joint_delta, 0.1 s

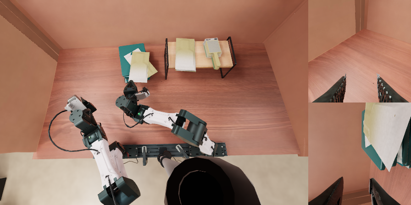R joints 64 122 82 17 56 109, 365 169 184, 97 8 -22, -22 -3 -98, 32. L joints 34 44 23 4 -1 0, 256 429 223, 78 56 -28, 58 -81 0, 39. Camera 16 35 900, 31 1 -95, -2 -100 -2

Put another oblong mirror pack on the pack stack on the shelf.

R499508493526506491501 L500500500500500500501
